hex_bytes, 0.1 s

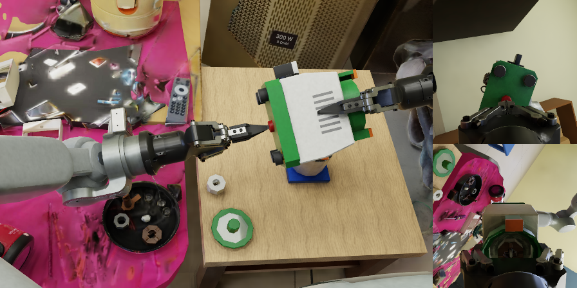R 238 578 419, -95 26 -17, -13 -84 -53, 80. L 157 604 400, 95 -26 17, -22 -95 -22, 0. Camera 869, 12 85 51, 99 -14 0

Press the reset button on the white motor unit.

80080080080080080096480480581D800800800FFF
